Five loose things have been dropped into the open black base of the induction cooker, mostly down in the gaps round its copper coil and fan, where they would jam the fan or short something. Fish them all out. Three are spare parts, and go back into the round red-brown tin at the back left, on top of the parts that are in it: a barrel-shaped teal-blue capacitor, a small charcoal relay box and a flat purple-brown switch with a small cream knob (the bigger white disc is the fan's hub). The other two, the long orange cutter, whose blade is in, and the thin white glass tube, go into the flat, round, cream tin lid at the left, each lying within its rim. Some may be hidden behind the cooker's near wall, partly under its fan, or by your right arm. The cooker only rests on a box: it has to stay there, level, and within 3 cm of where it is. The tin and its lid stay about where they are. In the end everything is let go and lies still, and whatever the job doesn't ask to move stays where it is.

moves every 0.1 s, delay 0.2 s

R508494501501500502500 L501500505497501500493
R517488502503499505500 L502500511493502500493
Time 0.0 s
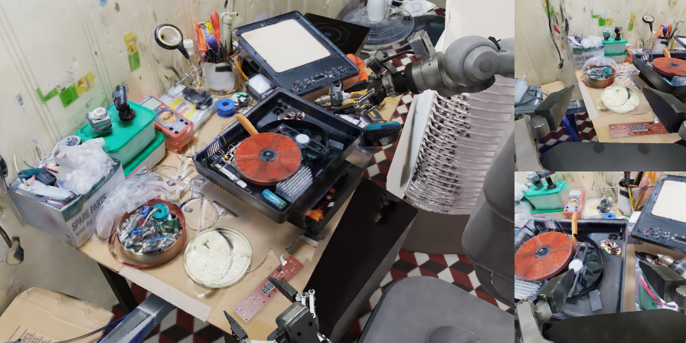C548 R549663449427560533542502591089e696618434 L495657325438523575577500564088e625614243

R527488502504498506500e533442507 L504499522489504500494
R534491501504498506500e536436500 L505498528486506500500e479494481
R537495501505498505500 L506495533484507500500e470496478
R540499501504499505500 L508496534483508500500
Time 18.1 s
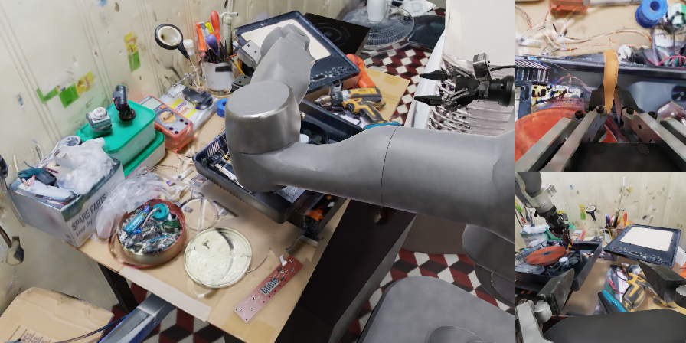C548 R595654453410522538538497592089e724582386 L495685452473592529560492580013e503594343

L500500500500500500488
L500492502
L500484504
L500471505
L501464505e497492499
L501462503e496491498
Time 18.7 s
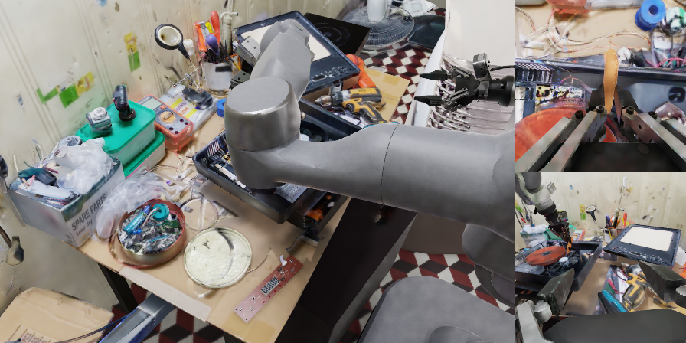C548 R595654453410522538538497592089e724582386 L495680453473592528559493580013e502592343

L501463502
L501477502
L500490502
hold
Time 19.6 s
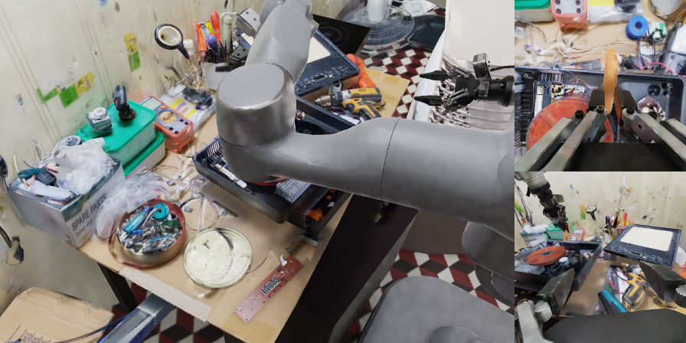C548 R595654453410522538538497592089e724582386 L494667450474592528560493580013e500587340

L493498467497503497490
L493498467497502497490e489487473
L494498468497502498490e490485474
L492498467497503499490
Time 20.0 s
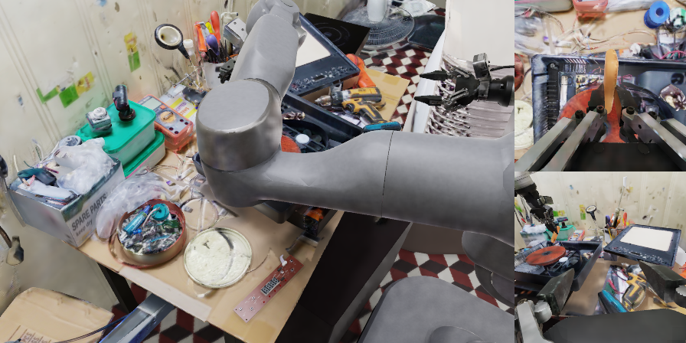C548 R595654453410522538538497592089e724582386 L491667436478595524562494578013e495585329

L493499467497503498490
L493499467497502497490
L494499467497502497490
L493499467497502497490
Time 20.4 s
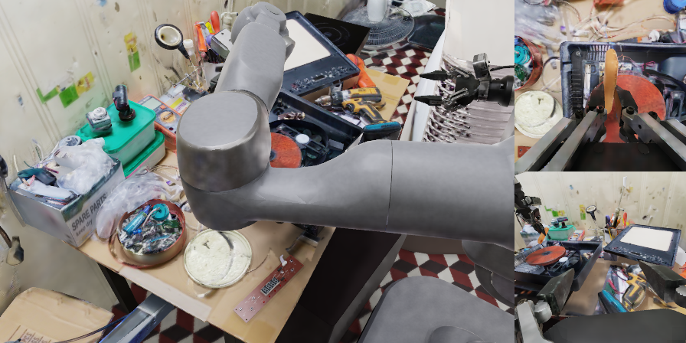C548 R595654453410522538538497592089e724582386 L487667423482596520564496577013e492581318

L494499467497503498490e496486474
L493499467498503498490e497484474
L493500466497503498490
L492502466497502497490
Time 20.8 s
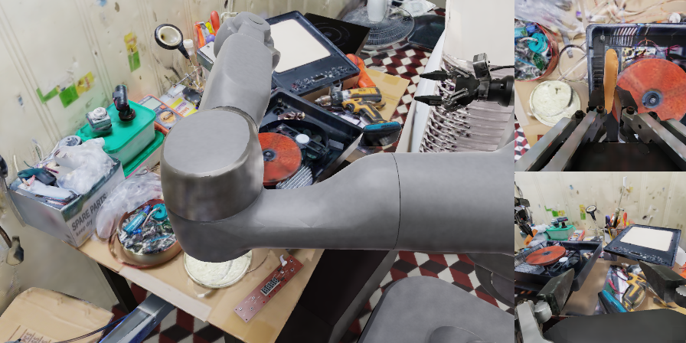C548 R595654453410522538538497592089e724582386 L484667409486598517567496574013e490578308

L494505468497502496490
L493508467496502496490
L494512469496502496490e500462492
L491514468496502497490
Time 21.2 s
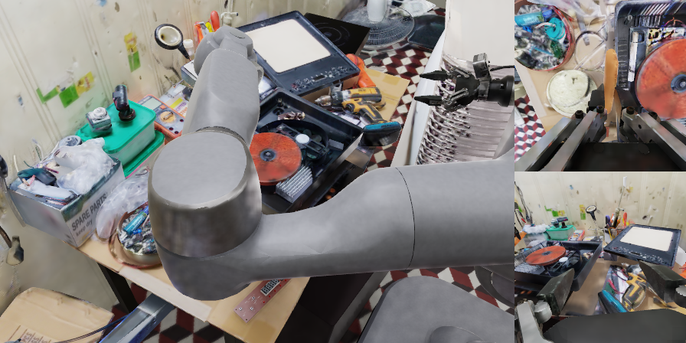C548 R595654453410522538538497592089e724582386 L482669396492599513569496572013e490572300

L488517467495502497490
L489520469494502496490e507449523
L488522471494502497490e508458531
L486524471494502497490
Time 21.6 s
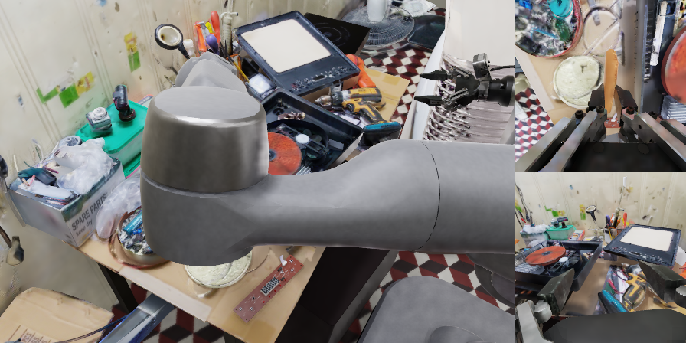C548 R595654453410522538538497592089e724582386 L481677385500600508571494570013e491557302

L487526472494502497490
L488525473494502497490
L490526474495502496490
L489525475495502496490
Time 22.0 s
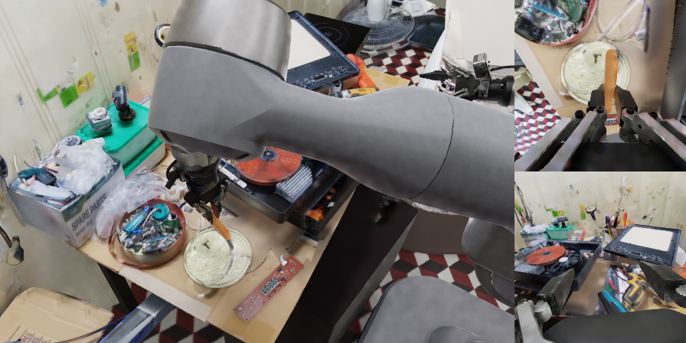C548 R595654453410522538538497592089e724582386 L478687375507600501573494568013e494548315

L491515482496500498490
L492514486497500499490
L496516490498501498490
L497516490
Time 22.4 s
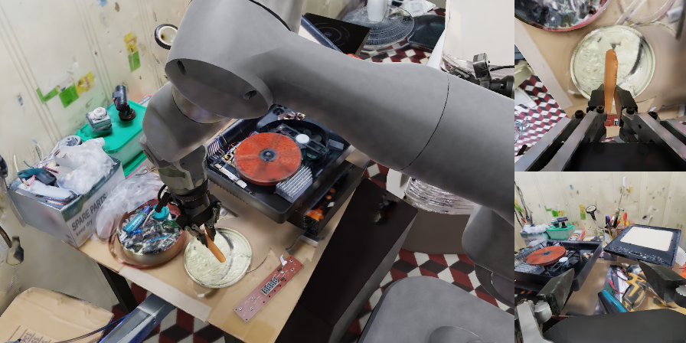C548 R595654453410522538538497592089e724582386 L475694369511599497574494567013e496548325

L497513494
L498512498
L499511499
L499509500
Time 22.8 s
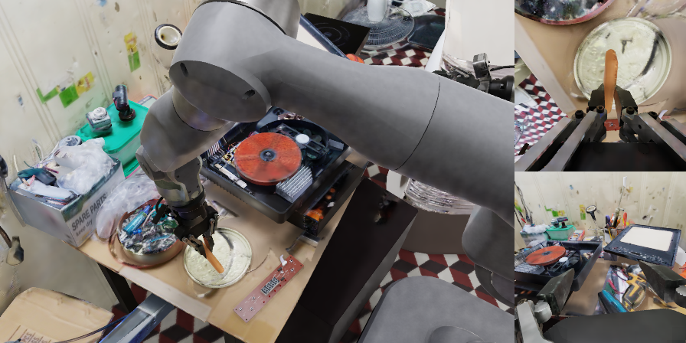C548 R595654453410522538538497592089e724582386 L475700366512599495575494566013e496551327

L499506501e502504508
L500506501e502503509
L499506500
L499507500
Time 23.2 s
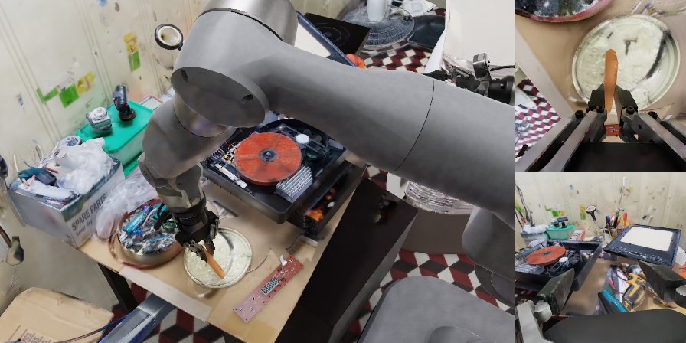C548 R595654453410522538538497592089e724582386 L475703366512599495575494566013e496554329

L499505501500500500515
L499502501500500500515
L499500501500500500512
hold
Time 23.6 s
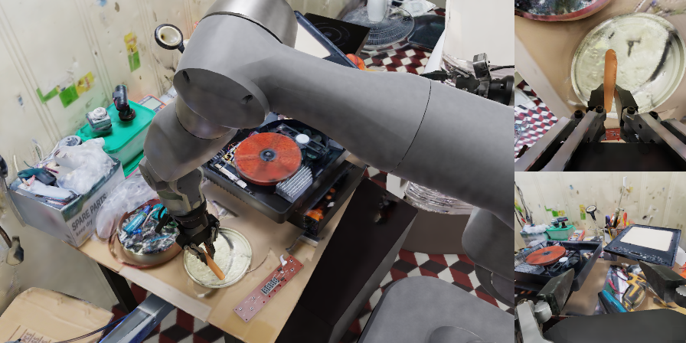C548 R595654453410522538538496592089e724582386 L475705365512599495575494566022e496555330

hold
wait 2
L499490500
L498480500
L502470506502498502500
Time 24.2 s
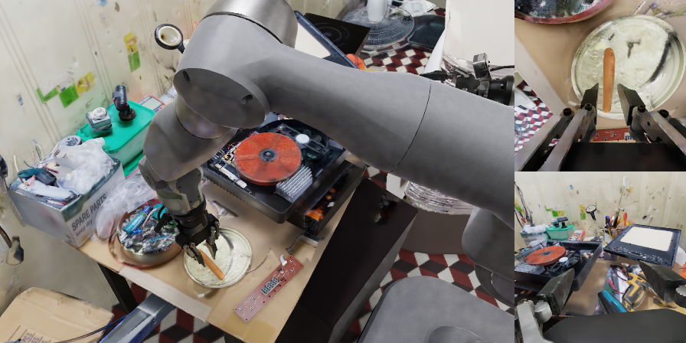C548 R595654453410522538538497592089e724582386 L475704365512599494575494566026e496553330

L508466510503496504500
L517460516505495506510
L523455521507494507510e509459472
L528458523507494506507e506467468
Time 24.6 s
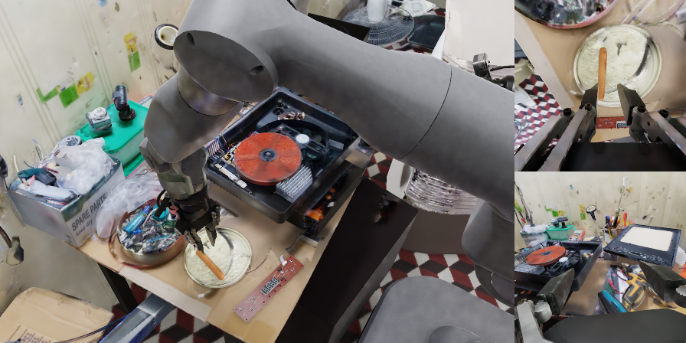C548 R595654453410522538538497592089e724582386 L476691369506600499571496570028e498542326

L531463524508494504500
L530472523506495503500
L525478521504495502500e494504472
L525485522503496501500e478534456
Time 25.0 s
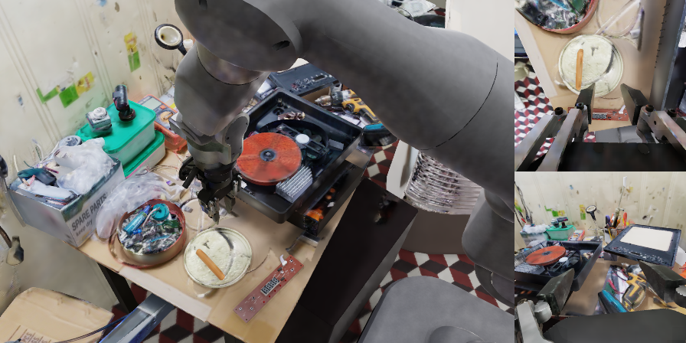C548 R595654453410522538538497592089e724582386 L486676378498600509564495577035e499534315

L529488527504495499500
L532492529504496498500
L531494530504496497500
L530497527502496497500e487558492
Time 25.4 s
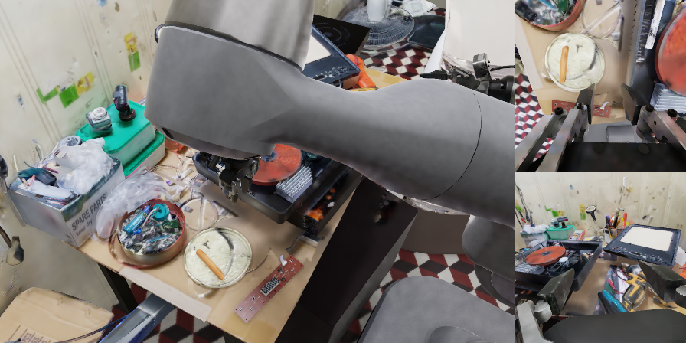C548 R595654453410522538538497592089e724582386 L493672385495599510559495580035e495543305

L530499527502495497500e491556500
L529499528502495497500
L527499527502496497500
L526499527502496497500e500534516
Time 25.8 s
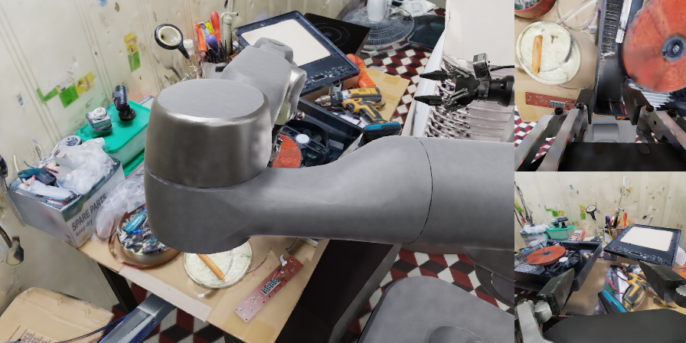C548 R595654453410522538538497592089e724582386 L504671395497599512554492584035e490564303

L525499525501495497500e501533518
L527499526501495497500
L526498526501495498500
L524499525501495498500
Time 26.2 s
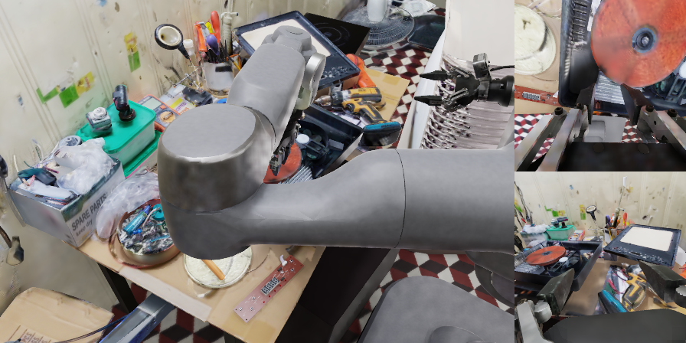C548 R595654453410522538538497592089e724582386 L516671406500599513547488587035e490577311

L524499525501496498500e507526522
L524499524501495498500e508527522
L526499525501495497500
L525499524501495497500
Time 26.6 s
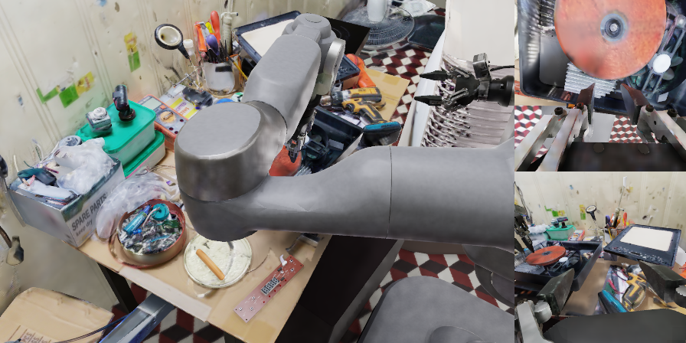C548 R595654453410522538538497592089e724582386 L525671415501599514542487590035e492584320

L523499524500495497500e512521524
L524500524500495498500e514525524
L525500525501495497500
L515500514501497498500
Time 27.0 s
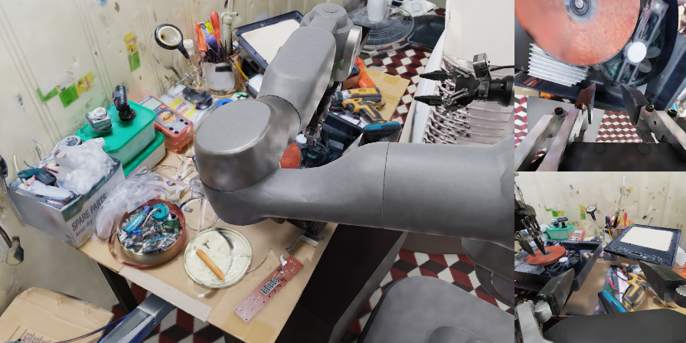C548 R595654453410522538538497592089e724582386 L536671425504599514534485593035e497592331

L510501512500497499500
L512501514500496499500
L515501515500497498500e511514515
L507501509e508514507
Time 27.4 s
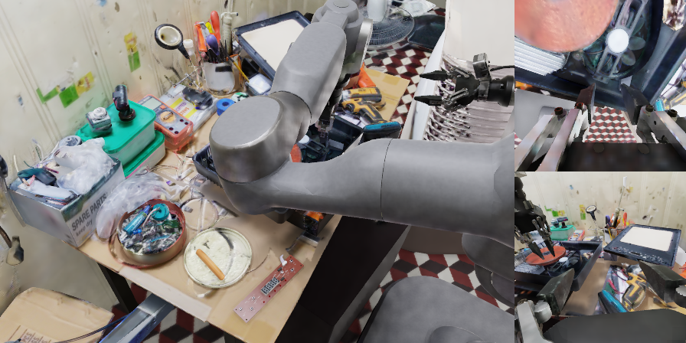C548 R595654453410522538538497592089e724582386 L543672432506599515530484594035e501596337

L507503507
L506503507500498500500
L507503507
L505503505500498499500
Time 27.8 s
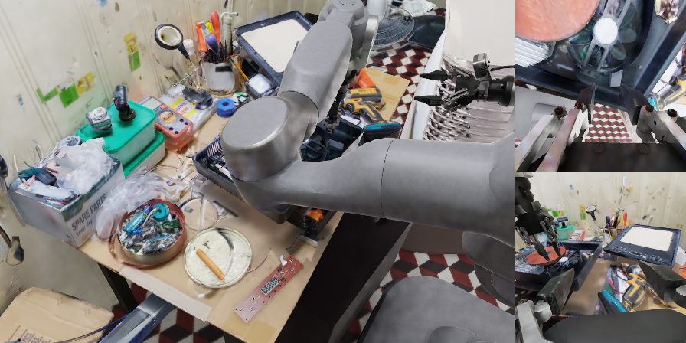C548 R595654453410522538538497592089e724582386 L547673435507599515528484595035e504600341

L504504505
L504503505
L504503505500498500500
L503503504e504508502
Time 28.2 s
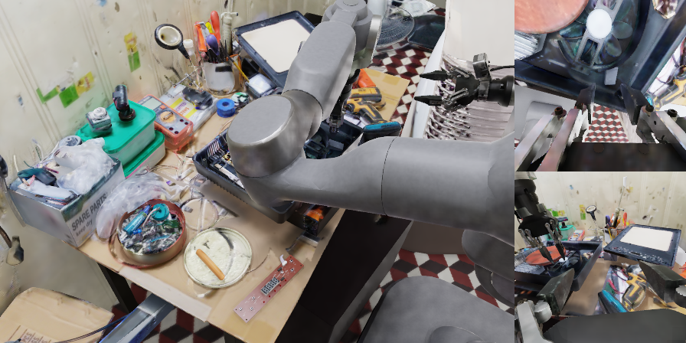C548 R595654453410522538538497592089e724582386 L549674437507599515526483595035e505601343

L502502502e503507500
hold
hold
hold
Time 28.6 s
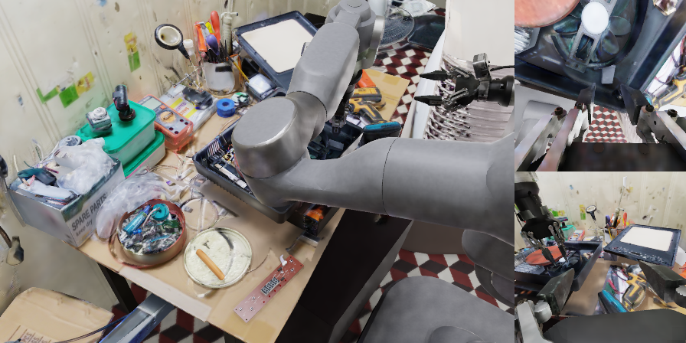C548 R595654453410522538538497592089e724582386 L550675438507599515525484595035e507603344

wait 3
L502506501501503500500
L504513502502505501500
L505522502501505502500
L505527503500504501500
L504526503
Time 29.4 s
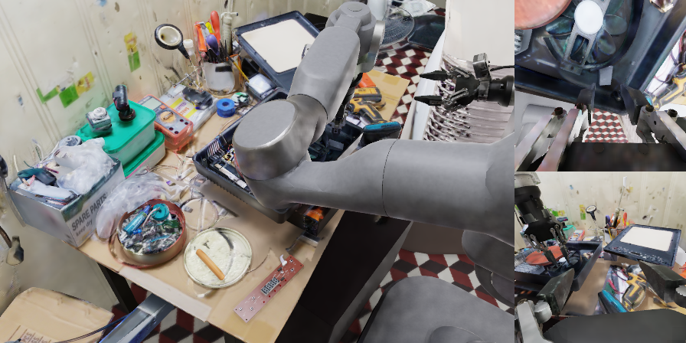C548 R595654453410522538538497592089e724582386 L551679439506598517530482594035e508604344

L500523501
L500516501
L501513501e505510500
L502510501e505510500
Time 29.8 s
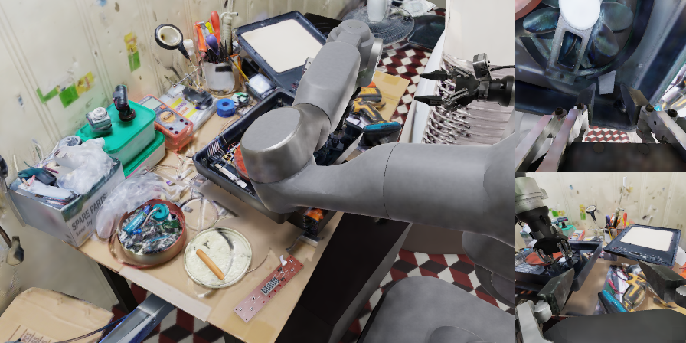C548 R595654453410522538538496592089e724582386 L552687441506598517531482593035e510608345

L503510500
L501505501500500500465
L500502500500500500465
L500501500500500500476
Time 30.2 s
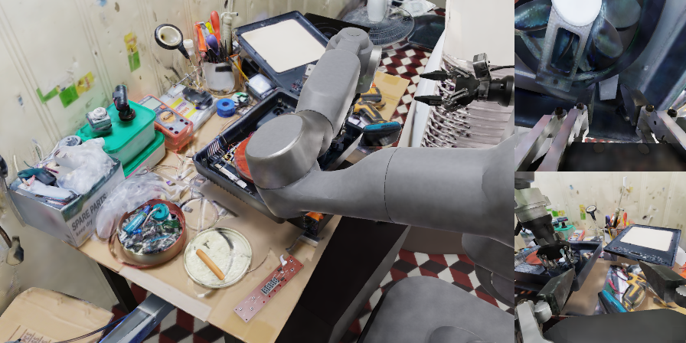C548 R595654453410522538538496592089e724582386 L552691441506598517531482593030e511610345

L500501500500500500477
L500501500500500500477
L501501499500500500477
L501492499
L500483500
L500470501
L499463501
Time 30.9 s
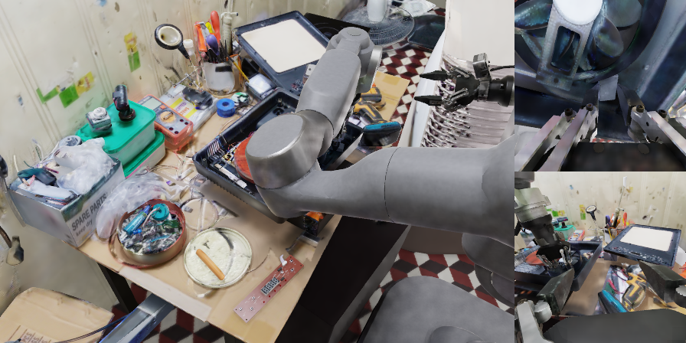C548 R595654453410522538538496592089e724582386 L552688441506598516531483593024e511609345

L500460502
L499461502
L499476502
L500491501
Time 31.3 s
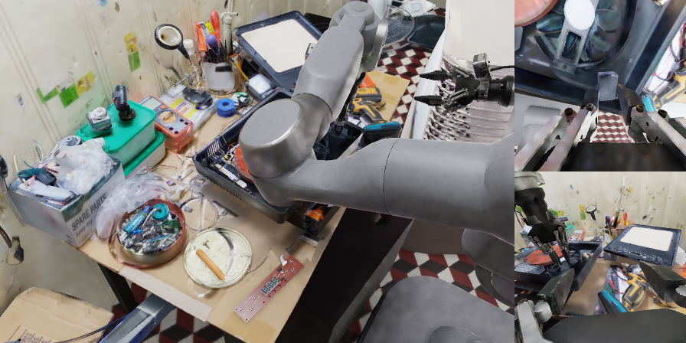C548 R595654453410522538538496592089e724582386 L552674441506598516531483593024e509604346

hold
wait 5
L490500495
L481500491502500500490
L472499488
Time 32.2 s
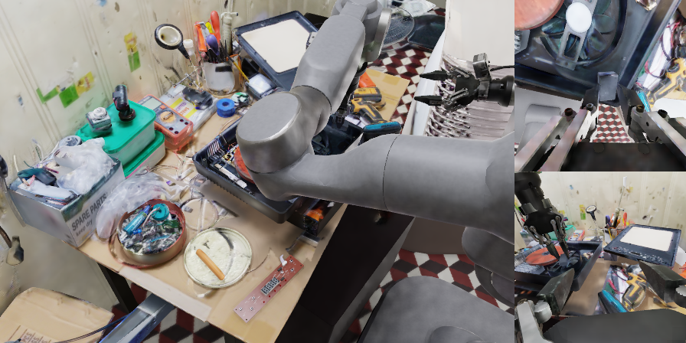C548 R595654453410522538538496592089e724582386 L551672440506598517531482593024e507602344

L471499486503500501490
L470499485503499501490
L469498484
L469498485503500500490
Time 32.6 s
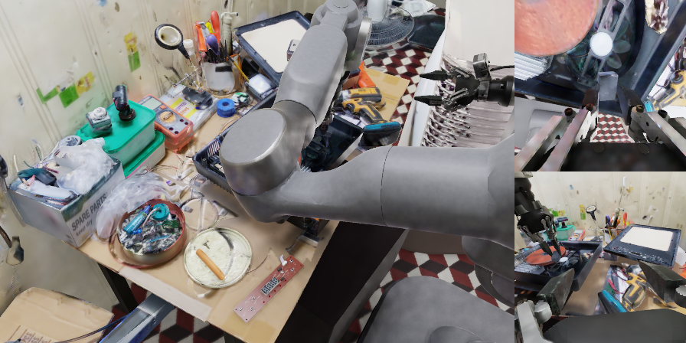C548 R595654453410522538538496592089e724582386 L540672435505598520530480593024e503602336

L469498486503500500490
L469499485502500500490
L470499486503499500490
L469499485503499501490
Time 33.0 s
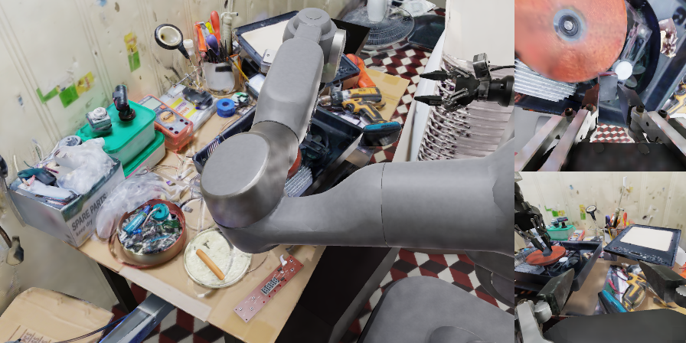C548 R595654453410522538538496592089e724582386 L526672428505597523530477592024e498601323

L469499484
L469499485503500500490
L468499486503499500490
L468499484502499501490
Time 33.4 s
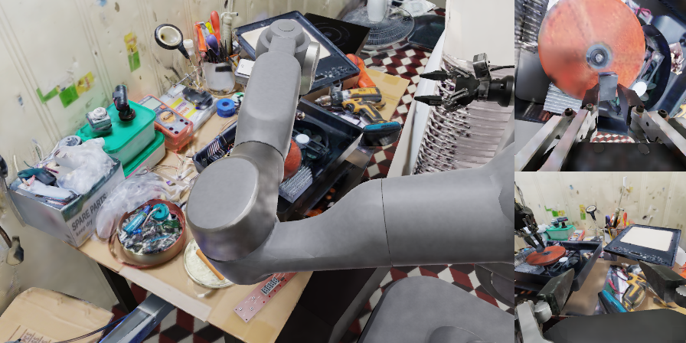C548 R595654453410522538538496592089e724582386 L513672422504596526530473592024e495600312

L468499485503499501490e501505477
L466499484e502506476
L468500485502499500490
L467499486503499500490
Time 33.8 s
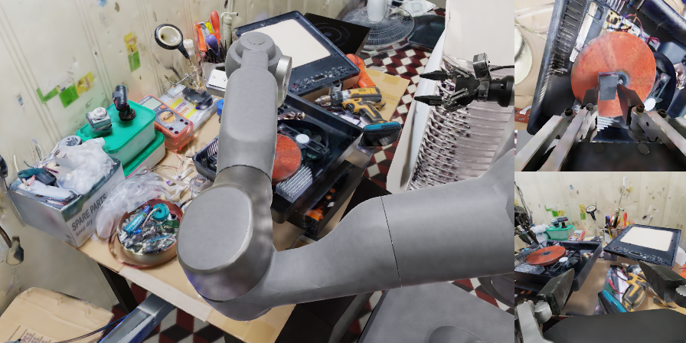C548 R595654453410522538538496592089e724582386 L500672415503596529529471591024e495600302

L465500484503499500490
L465501483
L466501484502498501490
L466501485503498501490e503503484
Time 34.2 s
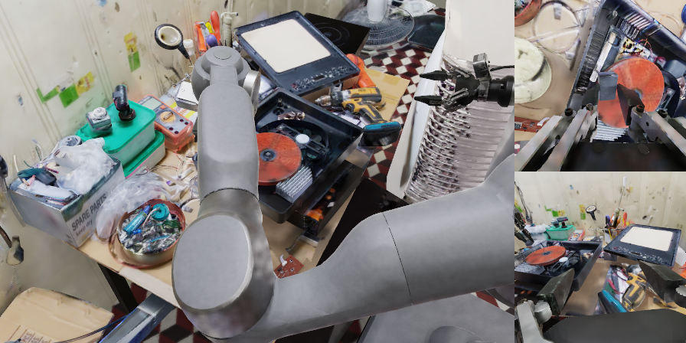C548 R595654453410522538538496592089e724582386 L487672408504595532529468590024e495600294

L467503484e504504485
L467505484502499500490
L466506484503499500490
L466509482502498500490
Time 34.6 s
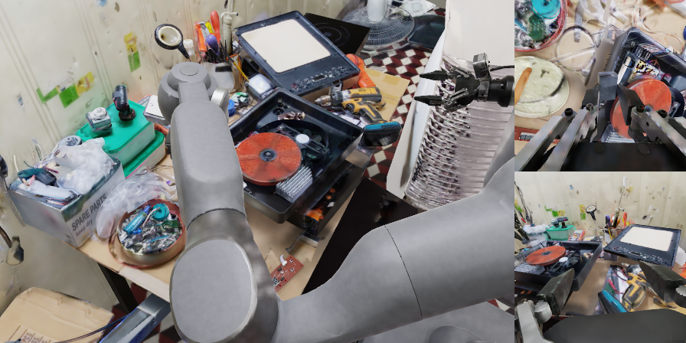C548 R595654453410522538538496592089e724582386 L475673403502593536528465589024e496600288

L466510482502498501490
L468512484
L468514483502499500490
L470517485502498500490
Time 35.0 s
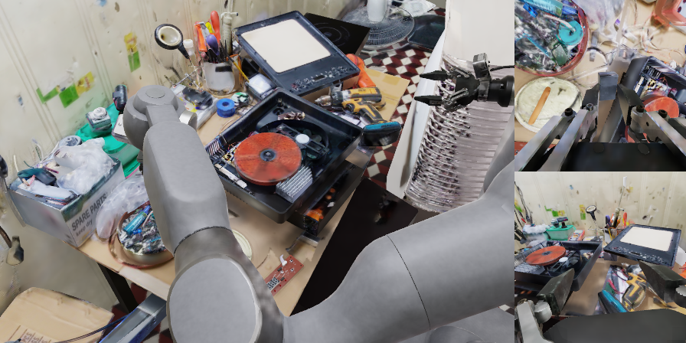C548 R595654453410522538538496592089e724582386 L462676396501592539528462588024e496599284

L469519483502498500490
L471521483e489466502
L468521479500499501490
L479513485
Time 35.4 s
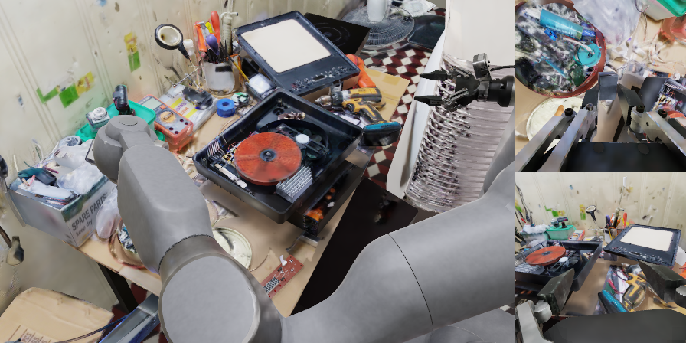C548 R595654453410522538538496592089e724582386 L453682393502590543526458587024e496596283

L484513488
L486513494501500500490
L484514490
L490514493
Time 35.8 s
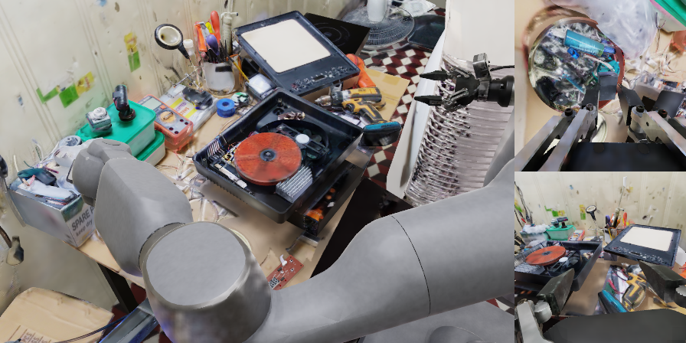C548 R595654453410522538538496592089e724582386 L444689388501589545526457586024e493588286

L495512499
L498512501
L498511499
L498508500
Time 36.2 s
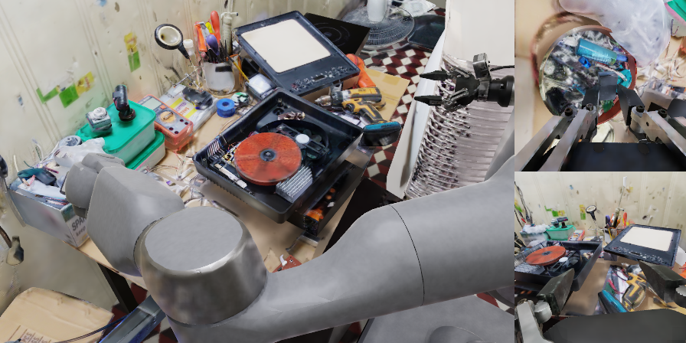C548 R595654453410522538538496592089e724582386 L441694387501590544526457587024e492587289

L499507500
L499507501e498494506
L499508500e498493507
L498505499
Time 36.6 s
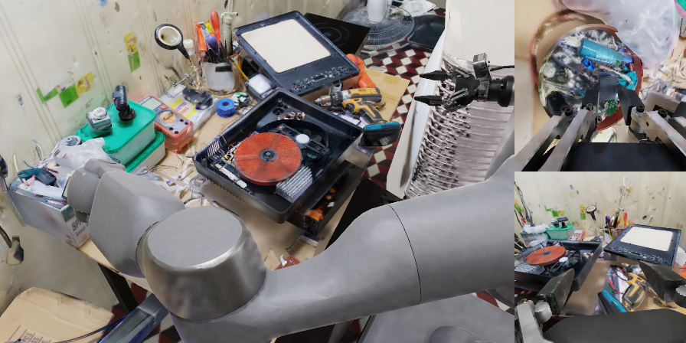C548 R595654453410522538538496592089e724582386 L441697387501590545525457587024e492588291

L498502499500500501514
L499501501501500501514
L500501500500500500512
L501501499500500500505e499495502
